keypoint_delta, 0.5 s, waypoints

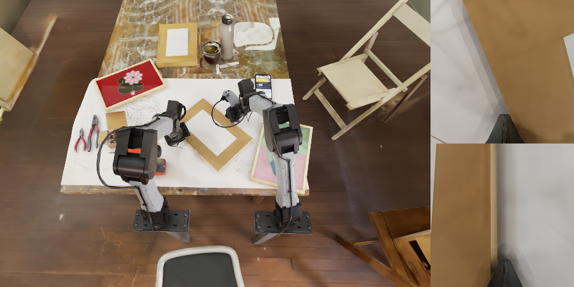R 36 919 624, -52 82 23, 68 24 69, 0. L -177 917 505, 3 96 27, 90 -15 42, 0. Camera 933, -2 89 46, 100 2 0

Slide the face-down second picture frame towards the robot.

R462485437514511489519514482 L481492516532493501531497508
